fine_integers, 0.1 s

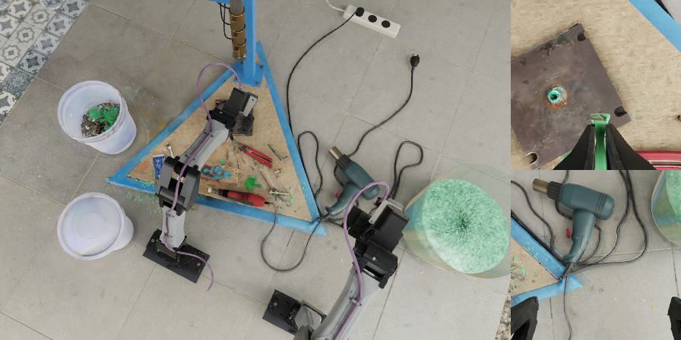R 317 -261 305, 48 -4 -88, -9 -100 0, 89. L 509 230 111, 46 0 -89, -3 -100 -2, 7. Camera 77 -31 1291, 23 11 -97, 44 -90 0
31744,-26126,30477,30184,-1413,7757,8915,50853,22995,11090,-30440,594,-7371,685

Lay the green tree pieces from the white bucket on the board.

31735,-26121,30471,30186,-1402,7756,8960,52922,19634,9613,-30826,2162,-7557,0
